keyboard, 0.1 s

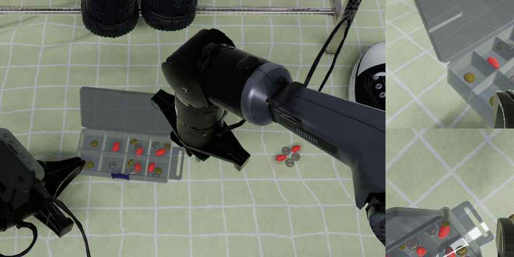R 25 667 277, 0 100 -2, 77 -1 -63, 10. L -148 684 256, 64 45 62, 70 -1 -72, 0. Camera 714, 2 91 42, 100 -2 0

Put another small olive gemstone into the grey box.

R> a10 r1 s2 q2 x10
